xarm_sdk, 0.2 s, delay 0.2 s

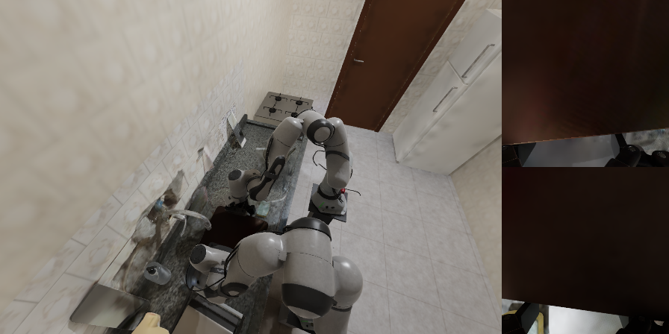R 443 -10 52, -15 7 -99, 99 4 -15, 83. L 433 328 48, -15 -7 -99, -99 -1 15, 80. Camera 232 484 1150, 21 -60 -77, -94 -34 1
right.set_servo_cartesian([442.7, -10.3, 51.8, -171.2, -4.4, 91.5])
right.set_gripper_position(803)
left.set_servo_cartesian([433.1, 327.7, 48.3, 171.5, -3.7, -89.1])
left.set_gripper_position(769)

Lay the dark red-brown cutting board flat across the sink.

right.set_servo_cartesian([457.7, 31.1, 48.8, -170.9, -6.7, 90.6])
right.set_gripper_position(798)
left.set_servo_cartesian([457.7, 301.6, 44.0, 169.7, -5.2, -90.3])
left.set_gripper_position(771)
